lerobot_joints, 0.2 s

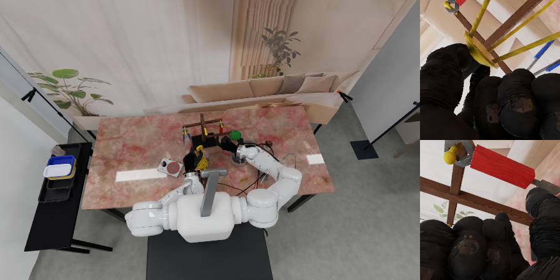R joints -46 -44 12 -70 -139 32 -24, 560 -137 161, 91 15 -38, 9 -98 -17, 33, tips 8 -122 200, 6 -170 199, 8 -122 129, 21 -120 123, 32 -118 111. L joints 79 -63 -25 -107 4 31 67, 428 12 244, 66 -75 4, 75 66 0, 14, tips -2 126 187, -5 159 187, -1 122 125, 9 123 120, 18 125 101. Camera -197 -17 1426, 50 -3 -86, -9 -100 -2
{"right_j1.pos": -46.0, "right_j2.pos": -44.1, "right_j3.pos": 12.5, "right_j4.pos": -70.2, "right_j5.pos": -138.7, "right_j6.pos": 31.6, "right_j7.pos": -23.6, "right_grip.pos": 35, "right_thumb_x.pos": 7.9, "right_thumb_y.pos": -122.3, "right_thumb_z.pos": 200.2, "right_index_x.pos": 6.1, "right_index_y.pos": -169.8, "right_index_z.pos": 198.8, "right_middle_x.pos": 8.3, "right_middle_y.pos": -121.7, "right_middle_z.pos": 129.5, "right_ring_x.pos": 21.3, "right_ring_y.pos": -120.3, "right_ring_z.pos": 123.2, "right_little_x.pos": 31.5, "right_little_y.pos": -117.8, "right_little_z.pos": 111.2, "left_j1.pos": 79.5, "left_j2.pos": -62.5, "left_j3.pos": -25.4, "left_j4.pos": -106.8, "left_j5.pos": 4.1, "left_j6.pos": 31.3, "left_j7.pos": 67.0, "left_grip.pos": 15, "left_thumb_x.pos": -1.7, "left_thumb_y.pos": 125.9, "left_thumb_z.pos": 186.6, "left_index_x.pos": -5.2, "left_index_y.pos": 158.6, "left_index_z.pos": 187.5, "left_middle_x.pos": -0.8, "left_middle_y.pos": 121.7, "left_middle_z.pos": 125.4, "left_ring_x.pos": 8.8, "left_ring_y.pos": 122.9, "left_ring_z.pos": 119.8, "left_little_x.pos": 17.8, "left_little_y.pos": 124.8, "left_little_z.pos": 100.5}

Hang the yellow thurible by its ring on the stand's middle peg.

{"right_j1.pos": -46.0, "right_j2.pos": -44.1, "right_j3.pos": 12.5, "right_j4.pos": -70.2, "right_j5.pos": -138.7, "right_j6.pos": 31.6, "right_j7.pos": -23.6, "right_grip.pos": 37, "right_thumb_x.pos": 8.2, "right_thumb_y.pos": -122.4, "right_thumb_z.pos": 200.2, "right_index_x.pos": 6.1, "right_index_y.pos": -169.7, "right_index_z.pos": 198.8, "right_middle_x.pos": 8.2, "right_middle_y.pos": -121.7, "right_middle_z.pos": 129.4, "right_ring_x.pos": 21.2, "right_ring_y.pos": -120.3, "right_ring_z.pos": 123.2, "right_little_x.pos": 31.5, "right_little_y.pos": -117.8, "right_little_z.pos": 111.1, "left_j1.pos": 77.3, "left_j2.pos": -60.9, "left_j3.pos": -25.5, "left_j4.pos": -107.7, "left_j5.pos": 3.6, "left_j6.pos": 30.1, "left_j7.pos": 63.3, "left_grip.pos": 0, "left_thumb_x.pos": -1.6, "left_thumb_y.pos": 126.0, "left_thumb_z.pos": 186.6, "left_index_x.pos": -5.2, "left_index_y.pos": 158.7, "left_index_z.pos": 187.5, "left_middle_x.pos": -0.9, "left_middle_y.pos": 121.7, "left_middle_z.pos": 125.4, "left_ring_x.pos": 8.8, "left_ring_y.pos": 122.9, "left_ring_z.pos": 119.8, "left_little_x.pos": 17.8, "left_little_y.pos": 124.8, "left_little_z.pos": 100.5}
